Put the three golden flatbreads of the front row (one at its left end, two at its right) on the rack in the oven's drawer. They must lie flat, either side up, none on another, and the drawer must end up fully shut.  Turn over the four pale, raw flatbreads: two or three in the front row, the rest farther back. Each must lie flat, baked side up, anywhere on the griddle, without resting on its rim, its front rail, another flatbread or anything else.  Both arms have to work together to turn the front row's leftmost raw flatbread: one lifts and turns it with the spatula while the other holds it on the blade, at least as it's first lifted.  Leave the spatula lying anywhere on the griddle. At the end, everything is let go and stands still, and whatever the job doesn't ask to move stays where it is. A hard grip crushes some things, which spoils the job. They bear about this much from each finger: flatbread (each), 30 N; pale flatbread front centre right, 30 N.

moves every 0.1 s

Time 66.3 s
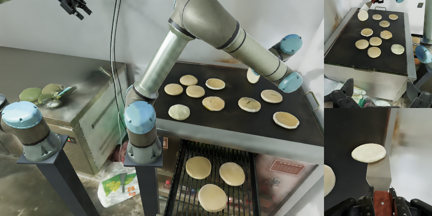C540 R644624490535560572499423564028 L409568506569572491487500401087

R416465485496498478490
R454482492498499490490
R489496498
R494499499
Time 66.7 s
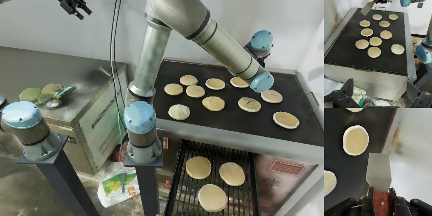C540 R627617487542557571488426566028 L409568506569572491487500401087

hold
hold
hold
R497500495499500503490 L508505500500503500489
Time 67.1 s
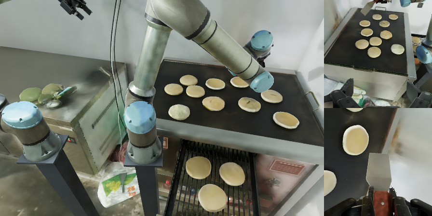C540 R627617487542557571488426566028 L409568506569572491487500401087

R493500491498500505490 L516509500500506500489
R484501479496499511490 L536520500500513501461
R477502471494498516490 L550528499499518501471
R471505463492498521490 L563537497499523501460
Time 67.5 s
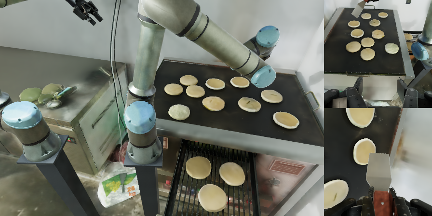C540 R621619479531567568499429571028 L422576506565573479470499405054

R471506461491498522490 L566539496499524501460
R470509460490498522490 L569541493500525500460
R471510460490498522490 L568541490500525500466
R470514460490498522490 L566542485499524500479
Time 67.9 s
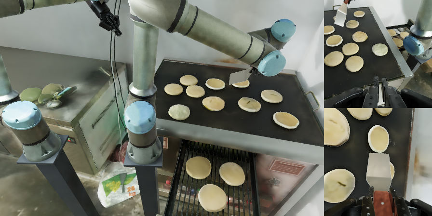C540 R610622464507581559516441579028 L447591503556573459442499419005

R470516460491498523490 L565542481499524500492
R469520460491498523490 L563544476498523500500
R469522460491498523490 L561545473498523499500
R467525460490498523490 L559545468498523499500
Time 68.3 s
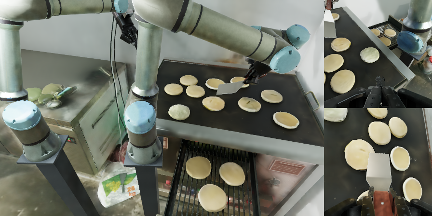C540 R598630450481586548529458586028 L470607495541571443421498439000

R466527460490498523490 L557545466498523499500
R465530459490498523490 L554546461498522499500
R464531459491498523490 L551547460498521499500
R465531461491498522490 L548547455497521499500
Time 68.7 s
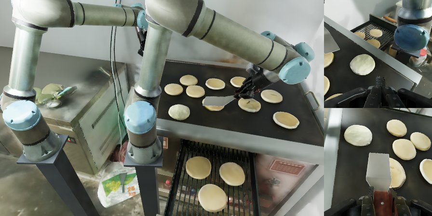C540 R585641435455582537536479591028 L490624481525569432407498464000

R466530463492498520490 L546546454497522499500
R474523472494498515490 L542547450496521499500
R481516481496499510490 L540548449497521499500
R491508492498500505490 L537548447496520499500
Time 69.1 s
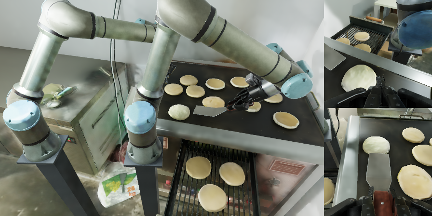C540 R577648425441575530537492593028 L505641463506566425401498490000

R496504497 L536548447496520498500
L527551459497515499500
L519553471498511499500
L509543487499505500500
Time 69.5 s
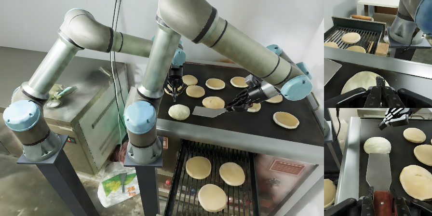C540 R576649425440574529537493593028 L515659449494563423400500508000

L504532494
L501516500
L499508499
hold
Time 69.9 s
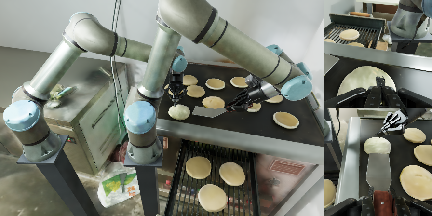C540 R576649425440574530537493593028 L515665448493563422400500509000

hold
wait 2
R500508498500500501490 L502503497
R499516496501500502490 L503507495
R498522497 L502512495
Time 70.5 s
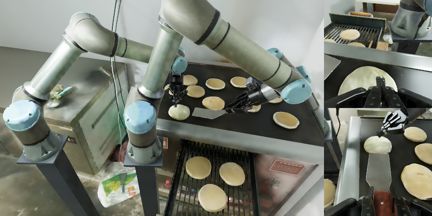C540 R576652424439573530538493592028 L516666448493563423400500509000

R496522499 L500516498
R497519501 L500515499
R498517501 L500512499
R499509500 L500508499
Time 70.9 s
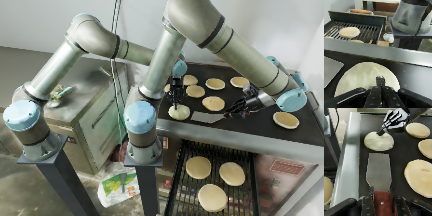C540 R575659424439573530537493592028 L516670447493563422400500509000

R499504500 L499506499
L499504499
L499504500
L499503500
L499503500
L499503500
L499503500
L499503500
L499503500
R488502505 L499501500
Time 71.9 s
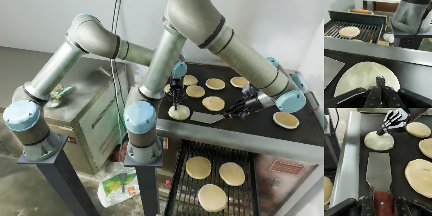C540 R575659424439573530537493592028 L516671447493563422400500509000

R475503511500500502490 L499499500
R464504516501500503490
R462503517501500503490 L500499500
R468502514501500502490
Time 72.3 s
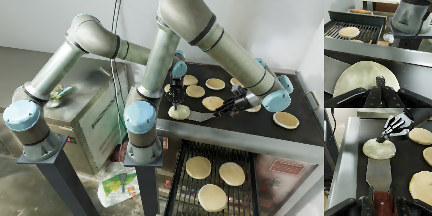C540 R562661429436571531537494593028 L516670447493563422400500509000

R477502511501500502490
R485502508 L500500500
R485502508501500502490 L500499500
R485501507
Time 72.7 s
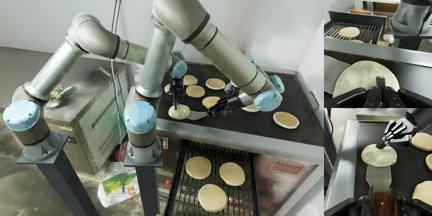C540 R556661432435569531537493593028 L516670447493563422400500509000

R486501506501500502490
R487501506
R488500506501500502490
R492500504
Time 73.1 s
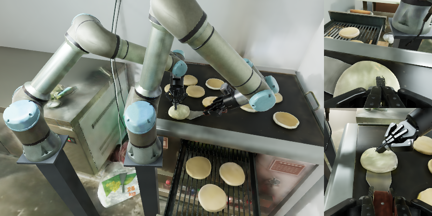C540 R552662434434568532537493592028 L516670447493563422400500509000

R496500502
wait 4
R500498501 L500499500
R500497500
R500494500 L500496500
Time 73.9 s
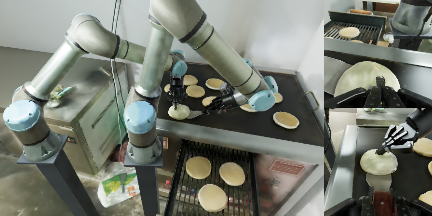C540 R551661434433567532537493592028 L516670447493563422400500509000

R501493499500500501490 L500494500
R503489499501500503490 L500488500
R504486499501500504490 L500483500
R504483499502500504490 L500479500
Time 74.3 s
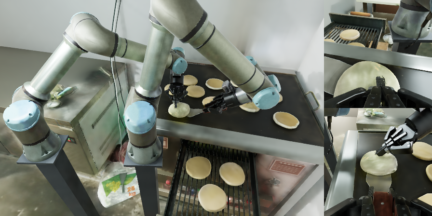C540 R551657434431564532538494592028 L516665447493563422400500509000

R503482499502500504490 L500477500
R503483499503501504490 L500479500
R503485499502501504490 L500480500
R503490499501500503490 L500487500
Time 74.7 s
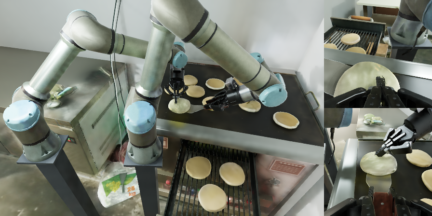C540 R552651434428560535539493592028 L516658447493563422400500509000

R502493499 L500491500
R501497499 L500496500
L500497500
hold
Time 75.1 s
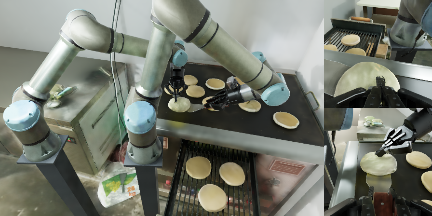C540 R552650434427559534538494592028 L516657447493563422400500509000

hold
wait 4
L500492500
L500483501
L495465509501497500514
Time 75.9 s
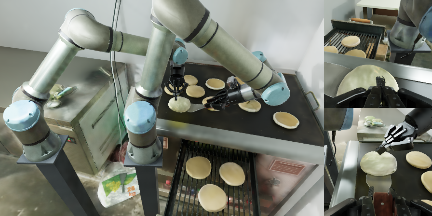C540 R552650433427559534538494592028 L516652447493563422400500509000

L489453517502494500512
R503503502501498503490 L477449535503487501540
R506505504502497505490 L469454545503483501530
R512506516502488505490 L462457554503480501540
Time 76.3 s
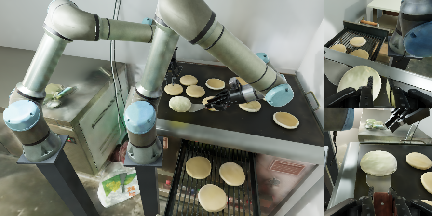C540 R554651435424556533535494593028 L507635460505566425400499493032

R517505527502480503490 L462456553503480501540
R520505544501467502490 L458457551503479502540
R520505552500461501490 L457458549503478502533
R513504562500455500490 L452458546503478501525
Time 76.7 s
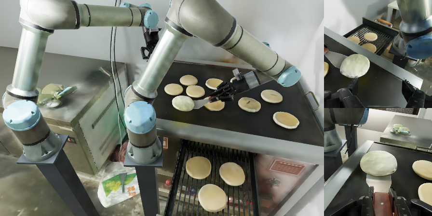C540 R561652450416555500495493600028 L492619478523569431406498466079

R506504565500452500490 L451458545503478501512
R493505564500450500490 L447458541502478501500
R485505560500450500490 L446459538502478501500
R474505551500452500490 L442459534502478501500
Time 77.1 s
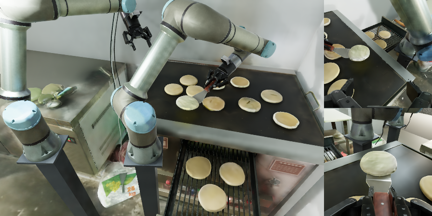C540 R559653473433555450437493577028 L472603493540571442419498442087

R468504544500453500490 L441459532502477501500
R466504531500459500490 L438460528501477501500
R469504523500465500490 L437461525501476500500
R476507512501475499490 L435462520501476500500
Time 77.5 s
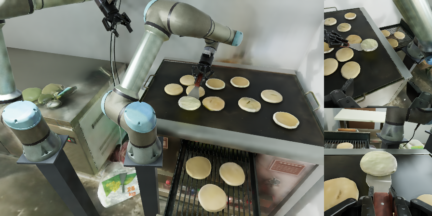C540 R547655484465556424407493537028 L450588503554573458440499420087

R481508506503482499490 L434462517501476500500
R490509501504491499490 L432462512500476499500
R495509499504496499490 L431463508500475499500
R530499491500510476490 L434466504500476499500
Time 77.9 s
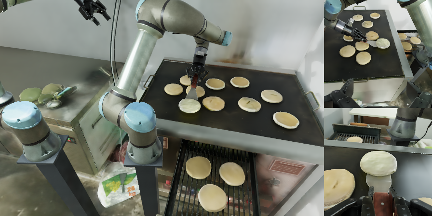C540 R545658485476560424404496527028 L425574507565573477467500406087

R560490483496521453490 L438468502500477499500
R556468481498528436490 L455478502500483499500
R528455484502525436490 L470485501500488499500
R471427492508520435490 L488495501500495500500
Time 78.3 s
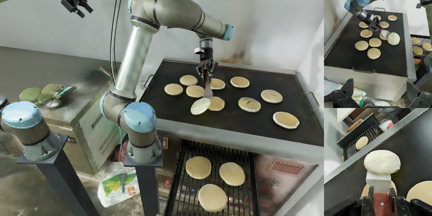C540 R561648480498568427431552551028 L410566507569572490486500401087

R433412498510517434490 L494498500
R393419506511511445490
R383438510510507457490
R413467510505502478490
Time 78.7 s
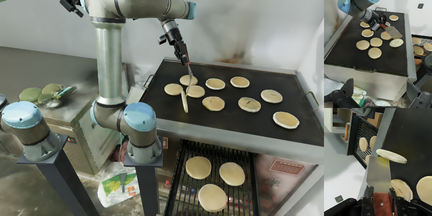C540 R524618481538565434492573567028 L409566507569572492487500401087

R453484506502501491490
R489498503
R494500501
hold
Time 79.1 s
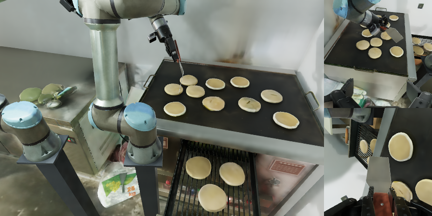C540 R517616482540564434495573568028 L409566507569572492488500401087

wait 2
R507500497502502504490
R515498494504504507490
R536496484510510517490
R551495477514514524490
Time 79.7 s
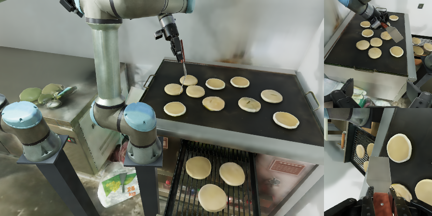C540 R525615478526573437491567574028 L409566507569572492488500401087

R569502463520519533490
R576508456522521536490
R578521448524523539490
R574528447524523539490
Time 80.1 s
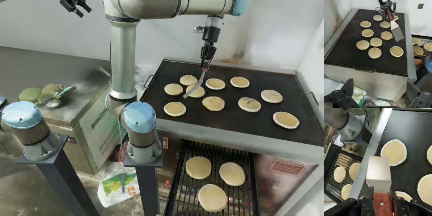C540 R553619462472587460489538592028 L409566507569572491488500401087

R564542445524523539490
R559549444523523539490
R548561444523523539490
R541566445524523539490
